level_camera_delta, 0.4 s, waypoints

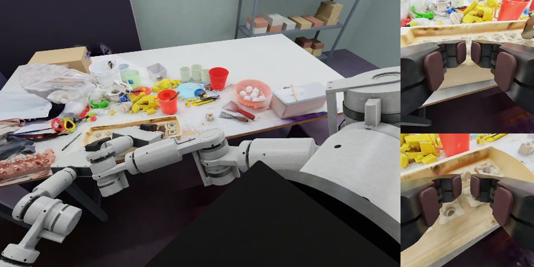R -219 708 676, 18 59 79, 96 8 -28, 26. L -415 682 575, 3 47 88, 100 -1 -3, 22. Base. Head -42 48. Camera 785, -1 74 67, 100 1 0

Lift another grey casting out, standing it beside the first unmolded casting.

R500501499500500500501 L500500500500500500499 B500500500 E500500
